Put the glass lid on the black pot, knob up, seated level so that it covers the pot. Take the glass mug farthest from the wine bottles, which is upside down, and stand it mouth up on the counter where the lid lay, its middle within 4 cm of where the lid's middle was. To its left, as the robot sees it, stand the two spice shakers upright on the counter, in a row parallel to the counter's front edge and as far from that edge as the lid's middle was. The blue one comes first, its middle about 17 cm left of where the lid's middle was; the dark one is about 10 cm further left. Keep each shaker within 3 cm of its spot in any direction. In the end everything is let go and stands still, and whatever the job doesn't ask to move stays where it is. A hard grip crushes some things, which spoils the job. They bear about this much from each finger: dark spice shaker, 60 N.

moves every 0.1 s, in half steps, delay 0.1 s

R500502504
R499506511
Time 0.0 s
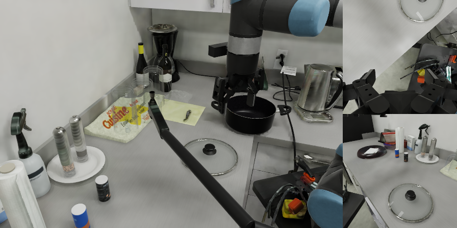C530 R543590411502600499588499548085

R499516527
R500526541
R500542569500498500500
R498552589
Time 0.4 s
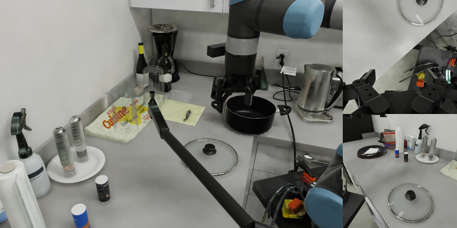C530 R542593417501600500588499548085

R496566613500496500500
R496574624498496499500
R496580633498494499500
R497582634
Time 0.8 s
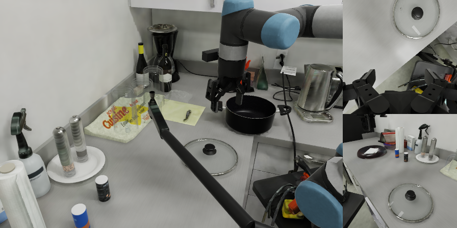C530 R541603437501600500586499550085

R496582633498496499500
R497582634498496499500
R497588627
R497594618500496500500
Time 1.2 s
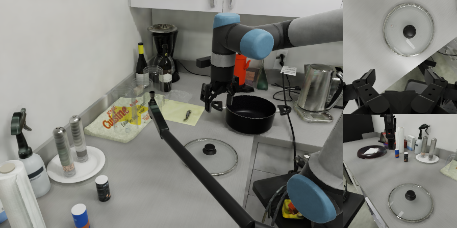C530 R540617461501600500585499553085

R498600593
R498598577
R500582548
R502570533
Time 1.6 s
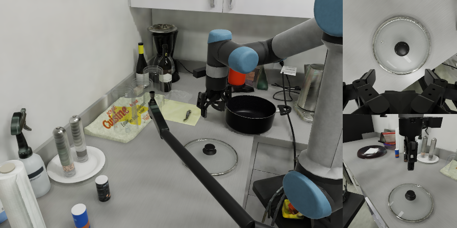C530 R539634478501600500584499554085

R502544513
R503530506
R503514499
R504510498
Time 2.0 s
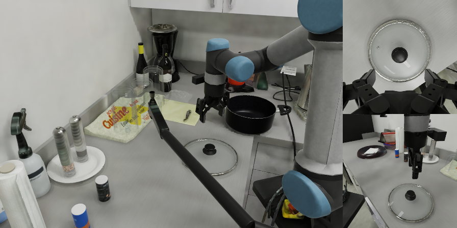C530 R539641482500600501584499554085

R503508495
R505506496
R504506498
R502506497
R502504497
hold
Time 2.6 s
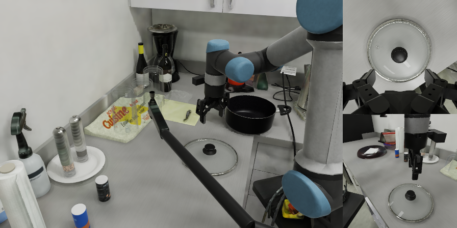C530 R539642482501600500584499554085

hold
hold
hold
R500506500501500503481
R500510500501500503481
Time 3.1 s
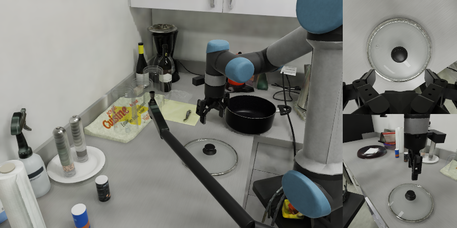C530 R539642482501600500584499554084

R500530500499500502482
R500544500
R498574499
R498590499
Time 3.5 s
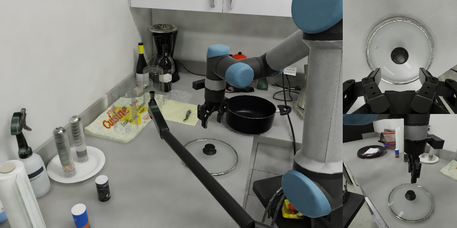C530 R539648482500600500584500554066

R499600497
R499596497
R499578497
R498564499
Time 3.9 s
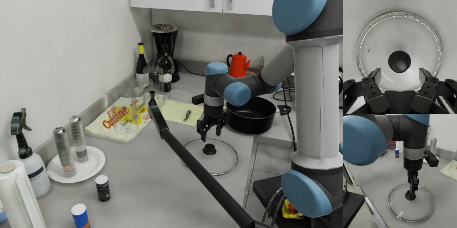C530 R539664481500600500584500554066

R498546499
R498540499
R499528497
R499520497
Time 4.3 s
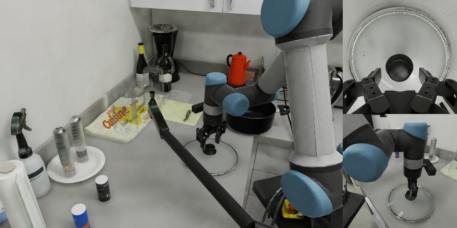C530 R539673481500600500584500554066

R498510499
R498504499
hold
hold
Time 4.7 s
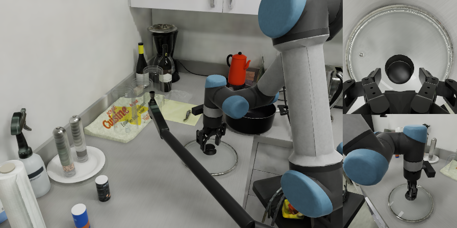C530 R539674481500600500584500554066

R497500501502500501460
R497498501502500501460
R498496499500500500460
R501494498500500500460
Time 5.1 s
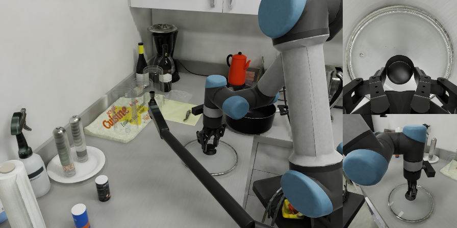C530 R539674481500600500584500554045

R500490500500500500460
R499488502502500501460
R498486503502500501460
R498486503
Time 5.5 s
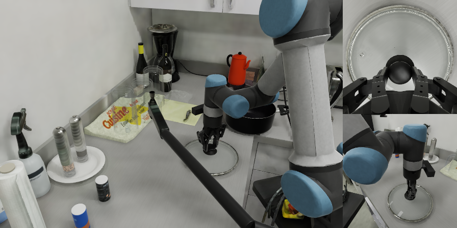C530 R539674481500600499584500554041

R497474505
R498464503
R497444505
R497432505
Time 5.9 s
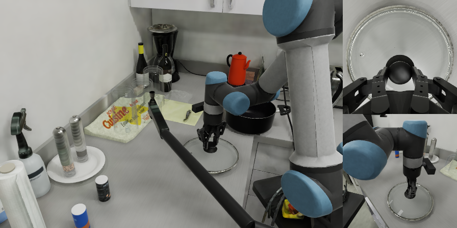C530 R539670480500600499584500554041

R498412508
R499400506
R504392514
R510390519
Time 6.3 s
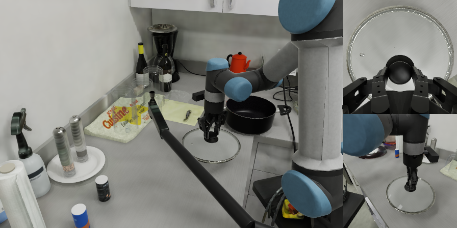C530 R539656481500600499584500554041

R526398540
R538406551
R557430574
R567444584
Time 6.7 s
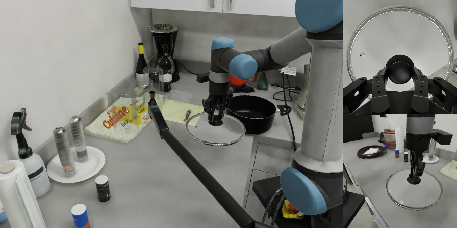C530 R544640487500600499584500554041

R578468597
R582480599
R585494601
R585494601
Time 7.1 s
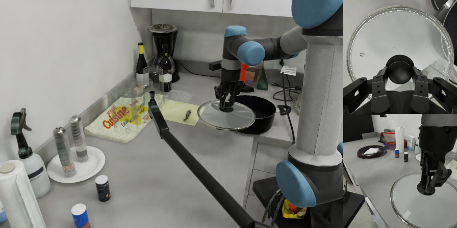C530 R558634503500600500584500554041

R585496601
R583496600
R585496601
R585496601
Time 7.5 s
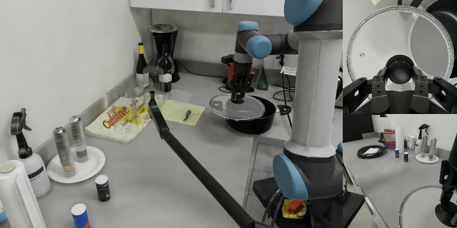C530 R573634520500600500584500554041

R586496599
R584498598
R578506590
R571514582
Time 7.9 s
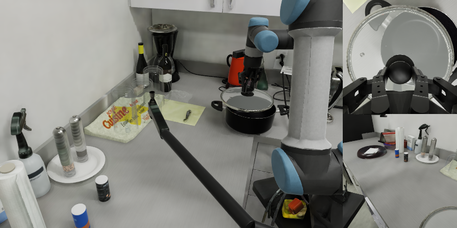C530 R588634537500600500584500554041

R550528558
R533534539
R515530518
R510518510
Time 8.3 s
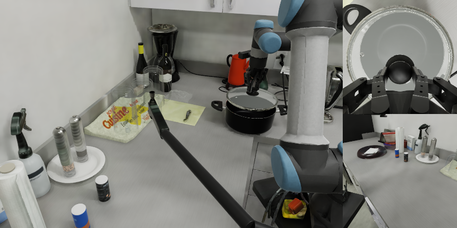C530 R596640546500600500584501554041

R505504507
R502500504
R502498504
R502498504
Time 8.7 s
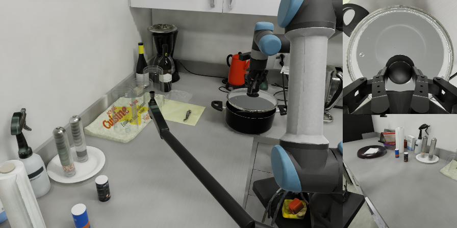C530 R596641547500600500584501554041

R502498504
R502498504
R502498504
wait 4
R500504500
R498510499
R498522499
R497532498
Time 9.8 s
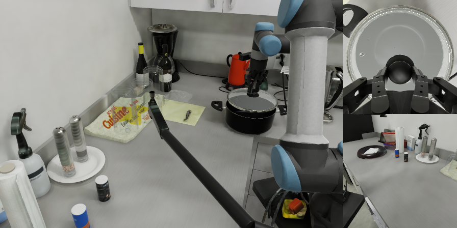C530 R597642548500600500584500554041

R498536496
R496532495
R496528495
R498524496
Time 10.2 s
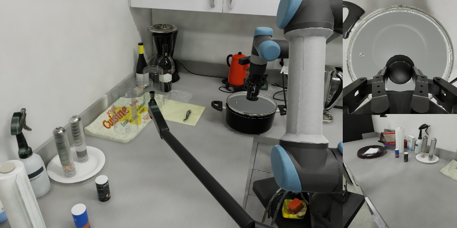C530 R597647548500600501584500554041

R498520496
R498514496
R496510495
R497510494
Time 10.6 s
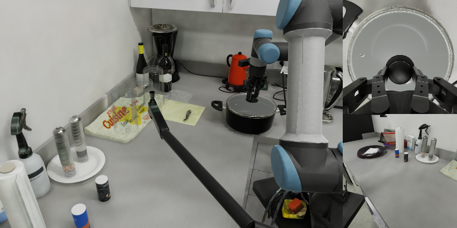C530 R597649548500600501584500554041

R497510494
R497510494
R497510494
R497510494
R497510494
R497510494
R497510494
R497510494
R497510494
R497510494
R497510494
R497508494
R497506494
R495504493
R495500493
R492500493
R492502493
R491504495
R493504496
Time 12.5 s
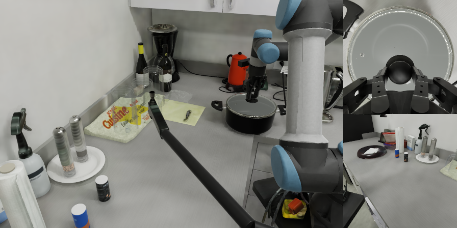C530 R596649548500600501584500554041

R493504496
R495504497
R495502497
R497502498
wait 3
R498500499498500499519
R498500499498500499519
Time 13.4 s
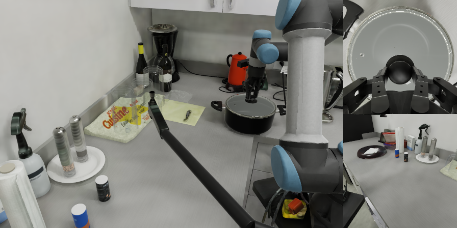C530 R595650547500600500584500554041

R500496500500500500519
R502492501500500500514
R503476499
R503462499
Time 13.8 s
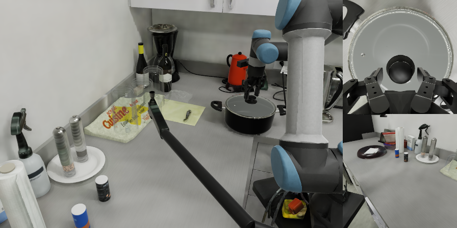C530 R595649547500600500584501554060

R502450501
R502450504
R502460504
R502472501
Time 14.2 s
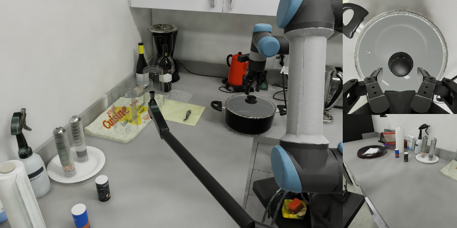C530 R595642547500600499584501554060

R502484501
R502488501
R503492502
R503492502
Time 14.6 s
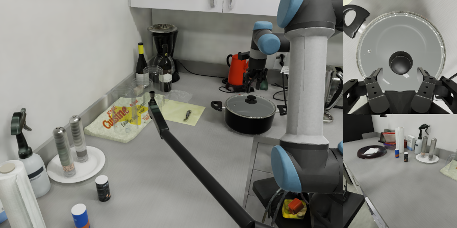C530 R595640547500600499584501554060

R502494501
R502496501
hold
hold
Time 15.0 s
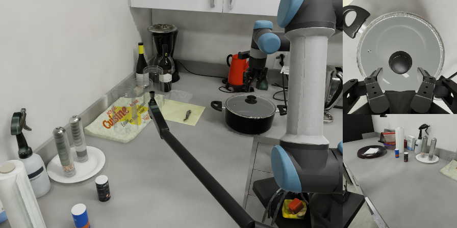C530 R595640547500600499584500554060

hold
R496500500498496503466
R492498498496492507466
R475496495486478520467
R461496492481468530483
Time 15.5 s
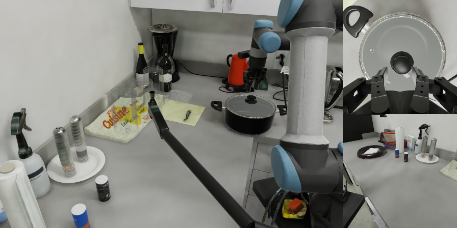C530 R594639547497600498582504557035

R433494488474450554500
R417492480471442571500
R397488479477440593500
R391486477485446604500
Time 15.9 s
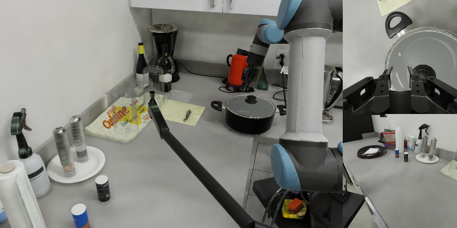C530 R582636544467592477554538575026

R386486479500462610500
R387484480509474611500
R386486482520494603500
R386486482524506599500
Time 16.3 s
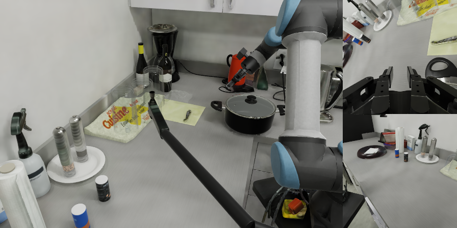C530 R561632540423553464500556583026

R383492480531522584500
R378496477534530574500
R369510472537536553500
R364516469535536540500
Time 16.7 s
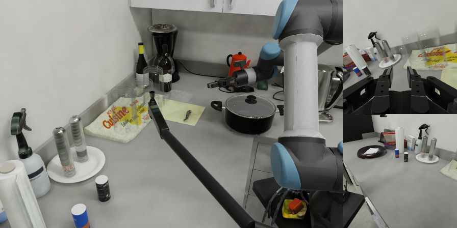C530 R540629536402512482487534593026

R360530462529530521500
R361538461526524510500
R363554454521512500500
R369562456519504495500
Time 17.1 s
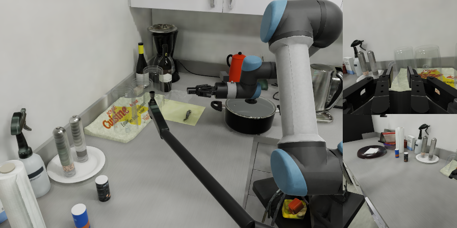C530 R515633530400500501501514599026

R373572453513494494500
R375578452510490494500
R377580453508486493500
R377582453508486493500
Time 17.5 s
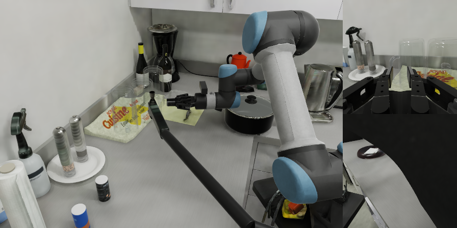C530 R493645522400503498498505600026

R384576457507486495500
R388570462505486496500
R410554472502486497500
R427544479501488498500
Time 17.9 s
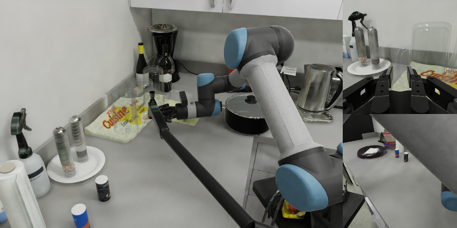C530 R472656516401506490490500599026

R457530487500492500500
R474524490
R490516494
R494514494
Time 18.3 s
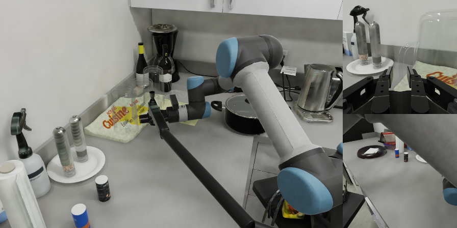C530 R465659514401507485485499599026

R498512496
R498512495
R498512495
R499508497
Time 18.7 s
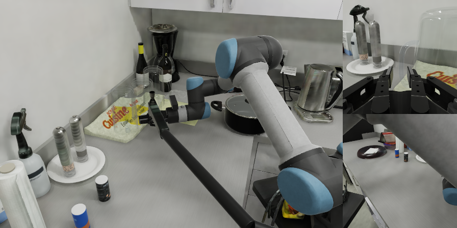C530 R464660514401507485485499599026

R499506497
hold
hold
hold
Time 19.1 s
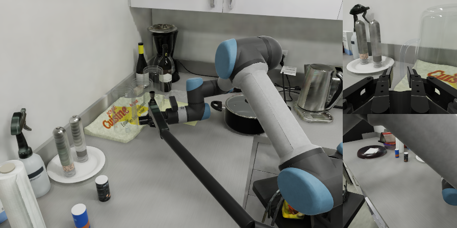C530 R464661514401507485485500599026

hold
R496500500
R491500500
R477502501
R465502501500498500500
R453502501
R453502498
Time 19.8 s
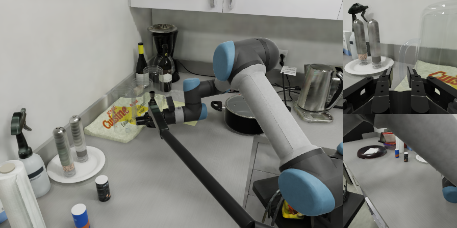C530 R460661513401507484484500599026

R454502497
R458502497
R461502496
R465502496
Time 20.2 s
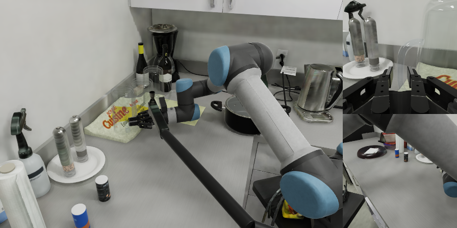C530 R452662513402507484484500599026

R474500497
R483498497
R491498500
R496498500
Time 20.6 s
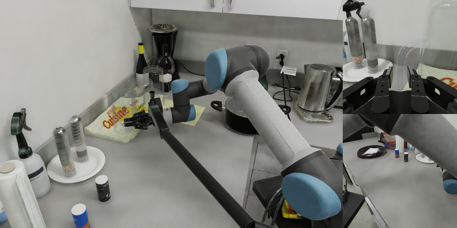C530 R448662512402507484484500599026

hold
hold
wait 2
R499498502500498500474
R499498502500498500474
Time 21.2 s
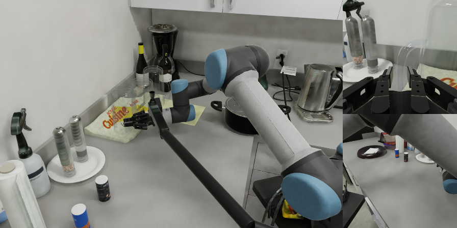C530 R447662512402507484484500599025

R500500500500498500475
R500500500500500500486
R502500501500500500486
R502500501500500500486
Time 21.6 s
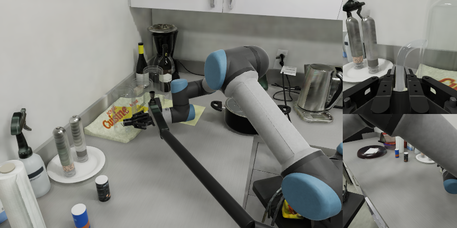C530 R447662512402507483483500599014

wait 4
R500496500
R500494500
R498486499
R497478498
R495464493500502500490
R494452487502504501490
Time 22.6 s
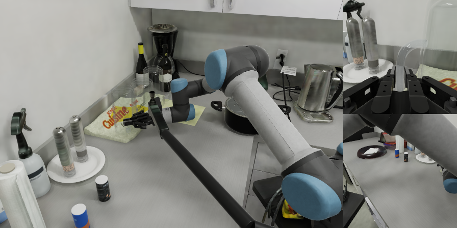C530 R447661512402507483483501599014

R494444474502514501490
R495442465503524502490
R501448450499540502490
R504454445497548501490
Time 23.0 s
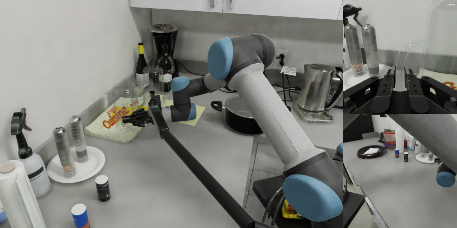C530 R447655507400508494494502600014

R516448443476558505490
R522434448462562511490
R536416465441560524490
R543408481432556530490
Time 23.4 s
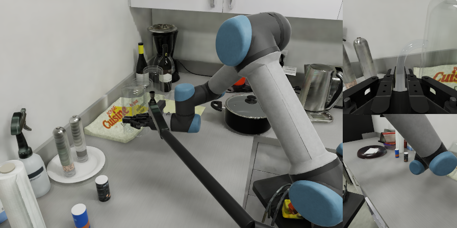C530 R451648497404508529530520593014

R556406499425552543490
R563408506427550548490
R576416516430548555490
R586420519434548559490
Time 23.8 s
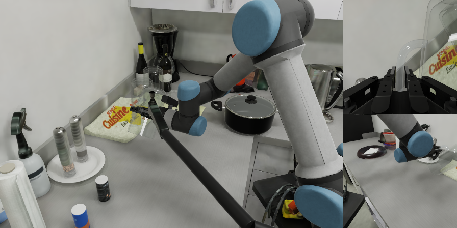C530 R462635497418506556545567559014

R601432520438548564490
R611438519443548569490
R626452514447546573490
R631460512452546576490
